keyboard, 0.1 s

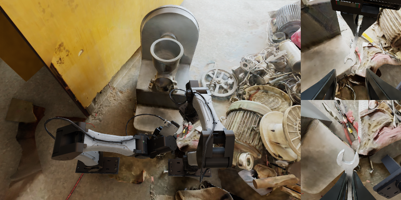R 184 846 365, -3 100 -2, 58 0 -81, 10. L 96 817 288, 52 58 62, 78 -2 -63, 45. Camera 1070, 0 87 49, 100 0 0

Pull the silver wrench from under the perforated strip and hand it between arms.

R> a1 r1 s1 x10 L> d1 f1 x1
